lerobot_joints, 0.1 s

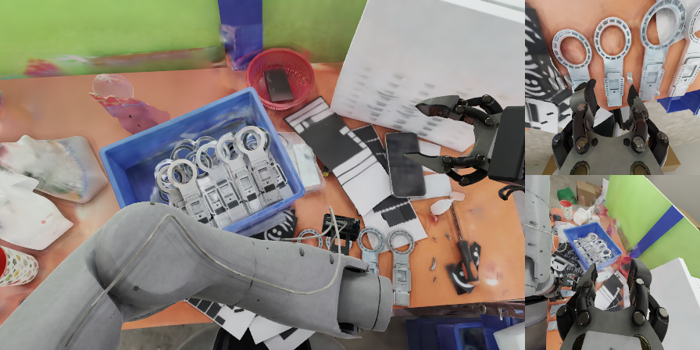R joints 67 -51 -101 -114 -25 -12 -56, 393 -178 420, 32 90 -29, 92 -22 34, 56. L joints 19 -109 35 -68 -71 53 12, 241 -143 35, 19 -9 -98, -17 -98 6, 51. Camera 198 13 851, 30 0 -95, 1 -100 0
{"right_j1.pos": 67.5, "right_j2.pos": -51.3, "right_j3.pos": -100.9, "right_j4.pos": -113.8, "right_j5.pos": -25.3, "right_j6.pos": -11.5, "right_j7.pos": -55.9, "right_grip.pos": 46, "left_j1.pos": 19.1, "left_j2.pos": -109.3, "left_j3.pos": 35.4, "left_j4.pos": -67.7, "left_j5.pos": -71.3, "left_j6.pos": 53.1, "left_j7.pos": 12.0, "left_grip.pos": 43}

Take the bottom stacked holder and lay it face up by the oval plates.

{"right_j1.pos": 67.5, "right_j2.pos": -51.3, "right_j3.pos": -100.9, "right_j4.pos": -113.8, "right_j5.pos": -25.3, "right_j6.pos": -11.5, "right_j7.pos": -55.9, "right_grip.pos": 46, "left_j1.pos": 13.4, "left_j2.pos": -105.6, "left_j3.pos": 30.5, "left_j4.pos": -77.6, "left_j5.pos": -76.4, "left_j6.pos": 57.4, "left_j7.pos": 16.7, "left_grip.pos": 43}
